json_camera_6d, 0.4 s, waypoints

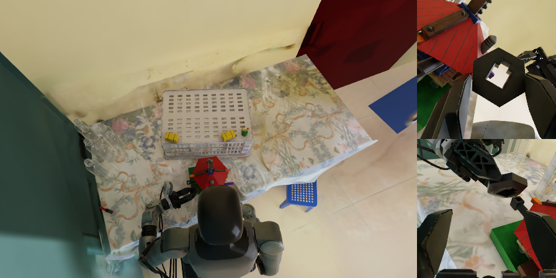R -6 257 1010, -93 -15 32, 26 -92 31, 64. L -70 226 1030, 91 -36 20, 32 29 -90, 46. Camera 1163, 0 -43 -90
{"right": {"position": [-0.006, 0.257, 1.010], "rotation": [-0.249, -0.374, -0.893, 0.256, -0.915, 0.311], "gripper": 0.064}, "left": {"position": [-0.070, 0.226, 1.030], "rotation": [-0.266, -0.885, -0.383, 0.318, 0.294, -0.901], "gripper": 0.046}}

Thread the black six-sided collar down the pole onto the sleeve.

{"right": {"position": [-0.006, 0.257, 1.010], "rotation": [-0.250, -0.374, -0.893, 0.257, -0.915, 0.311], "gripper": 0.064}, "left": {"position": [-0.066, 0.240, 1.027], "rotation": [-0.258, -0.888, -0.381, 0.291, 0.304, -0.907], "gripper": 0.000}}
